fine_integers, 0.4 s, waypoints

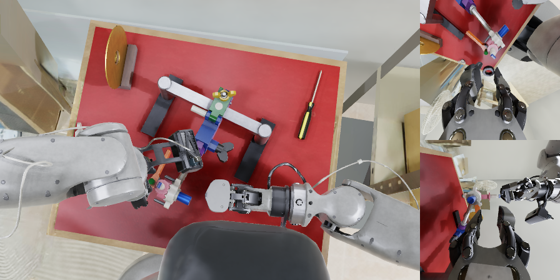R 247 35 214, -6 100 -1, 0 1 100, 35. L 250 160 265, 0 -6 -100, -91 -42 3, 23. Camera 179 26 1255, 16 2 -99, 13 -99 0
24681,3468,21372,575,-22024,-21799,3505,25002,16009,26547,26070,-16613,487,2343

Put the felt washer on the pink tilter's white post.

24659,3469,21380,577,-22027,-21802,3628,25297,13852,27077,26253,-16459,662,0
